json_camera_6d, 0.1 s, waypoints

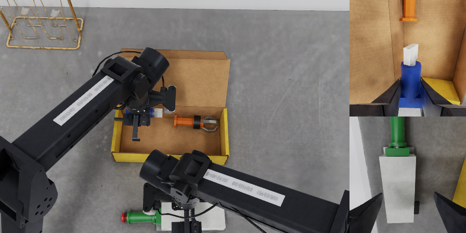R 26 201 764, 0 44 90, -1 -90 44, 79. L -88 -12 835, -2 24 97, -5 97 -24, 26. Camera 853, 1 -45 -89
{"right": {"position": [0.026, 0.201, 0.764], "rotation": [-1.000, 0.009, -0.003, -0.010, -0.899, 0.438], "gripper": 0.079}, "left": {"position": [-0.088, -0.012, 0.835], "rotation": [0.999, 0.049, 0.006, -0.047, 0.970, -0.238], "gripper": 0.026}}

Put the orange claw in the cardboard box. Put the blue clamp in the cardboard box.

{"right": {"position": [0.024, 0.215, 0.760], "rotation": [-1.000, -0.002, -0.011, -0.003, -0.895, 0.447], "gripper": 0.080}, "left": {"position": [-0.078, -0.011, 0.841], "rotation": [0.999, 0.046, 0.016, -0.041, 0.969, -0.244], "gripper": 0.000}}
